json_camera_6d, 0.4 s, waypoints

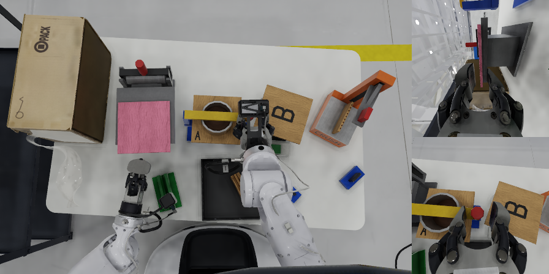R 119 -60 832, -3 -71 70, 100 -3 1, 49. L -182 72 869, 19 -97 17, 0 17 99, 23. Camera 983, 0 -17 -99
{"right": {"position": [0.119, -0.060, 0.832], "rotation": [-0.014, -0.701, -0.713, 0.999, -0.034, 0.014], "gripper": 0.049}, "left": {"position": [-0.182, 0.072, 0.869], "rotation": [0.982, 0.186, -0.027, -0.005, 0.169, 0.986], "gripper": 0.023}}

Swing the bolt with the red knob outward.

{"right": {"position": [0.120, -0.061, 0.830], "rotation": [-0.012, -0.699, -0.715, 0.999, -0.032, 0.015], "gripper": 0.050}, "left": {"position": [-0.182, 0.071, 0.869], "rotation": [0.982, 0.185, -0.027, -0.005, 0.169, 0.986], "gripper": 0.024}}
